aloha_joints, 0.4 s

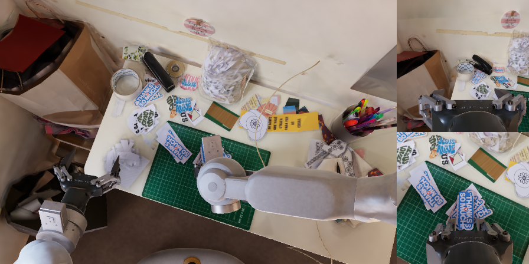R joints 15 62 -85 104 142 -11 60, 427 -49 24, 26 4 -97, 18 -98 0, 40. L joints 94 -36 -23 -139 -65 29 -42, 428 217 177, 83 -12 -55, -14 -99 1, 102. Camera 267 -24 1103, 22 1 -97, 3 -100 0
[1.636, -0.622, -0.404, -2.421, -1.133, 0.514, -0.734, 1.00, 0.253, 1.091, -1.484, 1.823, 2.474, -0.187, 1.055, 0.40]

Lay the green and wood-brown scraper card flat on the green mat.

[1.636, -0.622, -0.404, -2.421, -1.133, 0.514, -0.734, 1.00, 0.265, 1.092, -1.452, 1.833, 2.540, -0.131, 1.112, 0.45]
